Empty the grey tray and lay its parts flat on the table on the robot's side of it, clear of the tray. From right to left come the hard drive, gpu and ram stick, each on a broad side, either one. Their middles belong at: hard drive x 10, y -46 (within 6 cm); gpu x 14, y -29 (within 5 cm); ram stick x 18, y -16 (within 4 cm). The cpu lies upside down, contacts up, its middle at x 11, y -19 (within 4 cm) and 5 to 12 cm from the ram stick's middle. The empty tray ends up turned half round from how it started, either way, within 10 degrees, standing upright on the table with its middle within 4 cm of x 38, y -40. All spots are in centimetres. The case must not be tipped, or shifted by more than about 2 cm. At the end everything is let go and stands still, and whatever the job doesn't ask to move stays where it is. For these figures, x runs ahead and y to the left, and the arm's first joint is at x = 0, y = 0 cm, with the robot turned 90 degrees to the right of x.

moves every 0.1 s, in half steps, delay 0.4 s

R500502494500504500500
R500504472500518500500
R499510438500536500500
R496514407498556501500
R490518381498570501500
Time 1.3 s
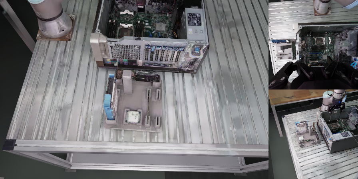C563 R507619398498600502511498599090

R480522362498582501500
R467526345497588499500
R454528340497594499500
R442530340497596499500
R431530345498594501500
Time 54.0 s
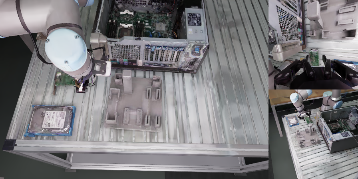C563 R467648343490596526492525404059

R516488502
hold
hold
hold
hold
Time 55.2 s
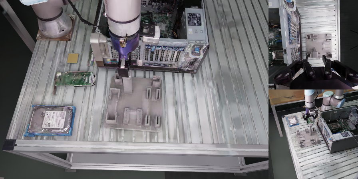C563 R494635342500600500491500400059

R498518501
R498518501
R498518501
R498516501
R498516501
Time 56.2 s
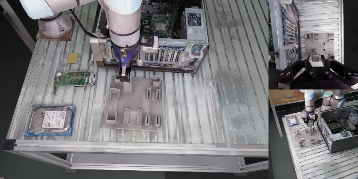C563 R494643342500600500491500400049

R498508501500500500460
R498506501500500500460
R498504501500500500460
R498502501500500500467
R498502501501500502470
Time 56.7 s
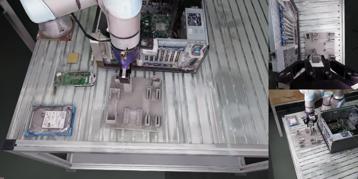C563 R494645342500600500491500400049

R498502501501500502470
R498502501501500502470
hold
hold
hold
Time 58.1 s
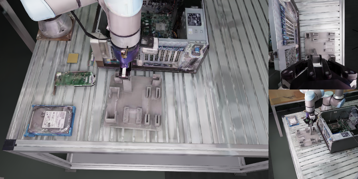C563 R494643342499600500491500400030

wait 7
R505500490500510500490
R509500479500520500490
R514500471500534500490
R514502471500540500490
R514502471500546500490
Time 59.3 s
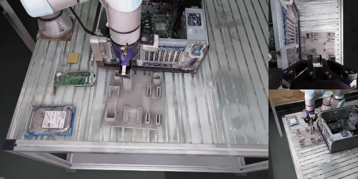C563 R494641342500600500490500400030

R512502471500546500490
R512500471500546500490
R513500473500546500490
R515502473502546499490
R512502471502546499490
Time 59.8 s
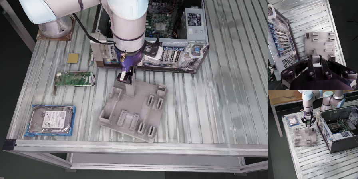C563 R497641335500600500460500408030

R512502471500546500490
R512502471500546500490
R514502471500546500490
R514502471500546500490
R512502471500546500490
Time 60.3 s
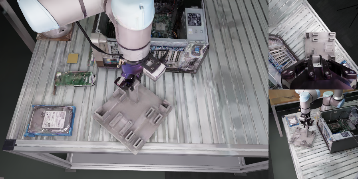C563 R500641329500600500430500429030

R512502471500546500490
R512500471500546500490
R513502473500546500490
R513502473500546500490
R512502471500546500490
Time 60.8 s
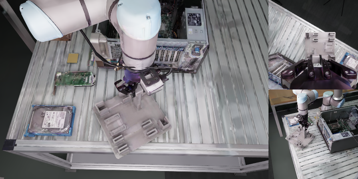C563 R503641323500600500409500459030

R507500480501528502490
R508502482501526502490
R508502482500528500490
R510502481500530500490
R505502491500536500490
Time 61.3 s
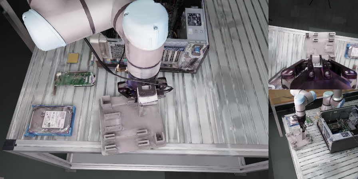C563 R506641318500600500400500492030

R500502496500546500490
R500504500500566500490
R502502499500574500490
R499500498500586500490
R500500500500590500490
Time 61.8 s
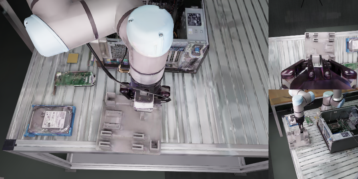C563 R507641315500600500402500518030

R500500500500594500490
R500500500500594500490
R502500499500590500490
R502500499500586500490
R501498497500572500490
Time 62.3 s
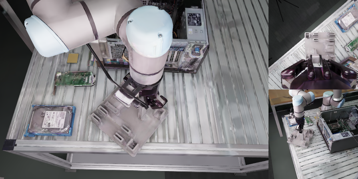C563 R507641315500600500434500575030

R501498497500562500490
R502506499500544500490
R500514500500534500490
R500518500500520500490
R500516500500510500490
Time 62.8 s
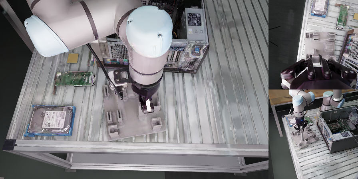C563 R507641315500600500492500600030

R500514500
R500516500
R500516500
R502512499500502500518
R500506500500502500518
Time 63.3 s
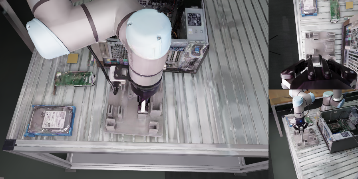C563 R507644315500600500508500600030

R500504500500500500518
R501504502500500500513
hold
hold
hold
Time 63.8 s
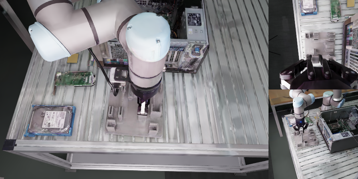C563 R507645315500600500509500600048

hold
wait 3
R500490500501500502521
R500480500501500502521
R499472498500500500540
R499470498499500498529
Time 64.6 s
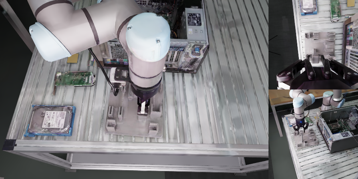C563 R507646315500600500509500600048

R499478498499500498521
R499488498500500500510
R499496498
R499496498
hold
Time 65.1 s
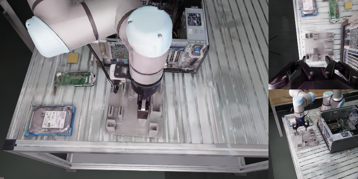C563 R507641315500600500509500600090

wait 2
R500472496
R502410493
R501354497
R499360503
R498426505
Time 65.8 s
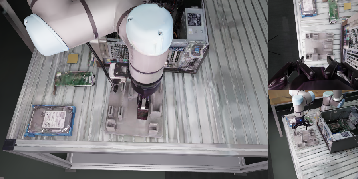C563 R507640315500600500509500600090

R498480501
hold
hold
hold
hold
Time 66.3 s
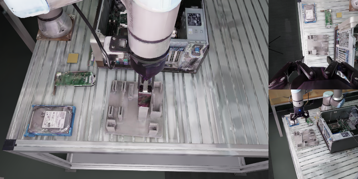C563 R507618315500600500509500600090

hold
hold
hold
hold
hold
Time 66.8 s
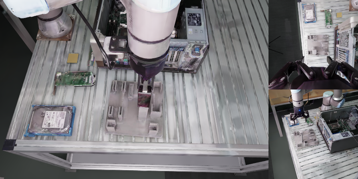C563 R507618315500600500509500600090

hold
hold
hold
hold
